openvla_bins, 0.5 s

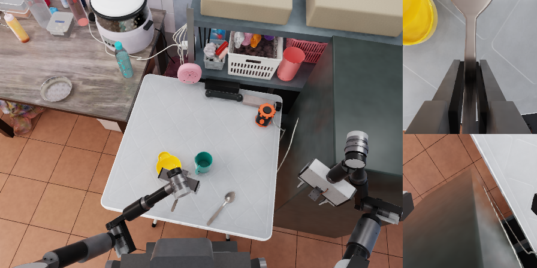R 385 210 1003, -6 48 88, -74 -62 28, 82. L -81 222 1216, 3 32 95, 94 32 -14, 7. Camera 1313, 2 -44 -90

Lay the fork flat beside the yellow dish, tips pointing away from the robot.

128 128 128 128 128 128 254 32 83 166 128 119 106 0
